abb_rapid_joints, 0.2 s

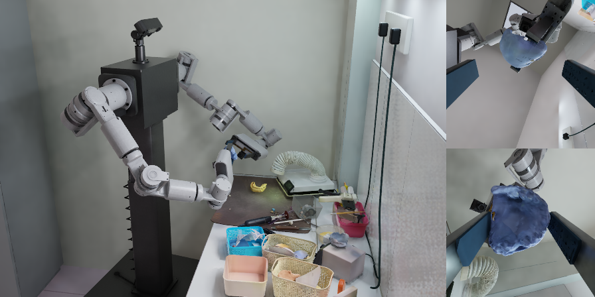R joints -49 81 32 -52 -28 -69 -26, 375 42 226, -14 96 25, -2 -25 97, 62. L joints 23 110 -34 52 -149 129 -67, 379 113 218, -12 -97 23, 88 -21 -42, 94. Camera 942 -1615 884, -32 88 -34, 94 34 0
T_ROB_R: MoveAbsJ [-49.1,80.6,32.4,-52.5,-27.9,-68.5,-26.0], vmax, fine, tool0;
T_ROB_R: g_MoveTo 61.7;
T_ROB_L: MoveAbsJ [22.8,109.7,-33.5,51.7,-148.9,128.9,-67.0], vmax, fine, tool0;
T_ROB_L: g_MoveTo 94.0;

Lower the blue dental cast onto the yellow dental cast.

T_ROB_R: MoveAbsJ [-47.3,82.3,33.1,-49.4,-29.0,-72.3,-27.5], vmax, fine, tool0;
T_ROB_R: g_MoveTo 54.7;
T_ROB_L: MoveAbsJ [20.8,110.7,-41.9,55.5,-143.8,127.2,-65.0], vmax, fine, tool0;
